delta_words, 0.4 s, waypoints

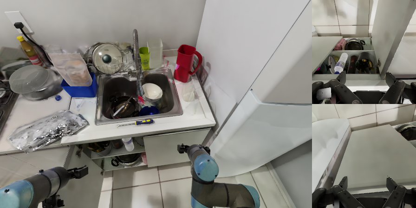R 180 802 311, 4 82 57, -100 0 7, 87. L -339 684 166, -4 89 45, -99 0 -11, 88. Camera 1106, 0 81 59, 100 0 0

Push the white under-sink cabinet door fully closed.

done
